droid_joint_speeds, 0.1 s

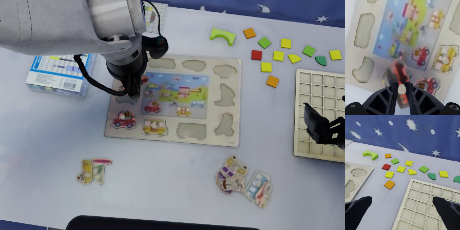R joints -114 -83 124 -133 -10 49 55, 353 -297 132, 77 24 -59, 27 -96 -3, 82. L joints -25 -64 48 -100 -87 47 -17, 399 107 93, 1 -5 -100, -95 -31 1, 10. Camera 81 -4 794, 33 2 -94, 7 -100 0

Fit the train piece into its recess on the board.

[0.00, 0.00, 0.00, 0.00, 0.00, 0.00, 0.00, 0.00, 0.07, -0.49, 0.15, 0.55, 0.75, -0.48, -0.82, 1.00]
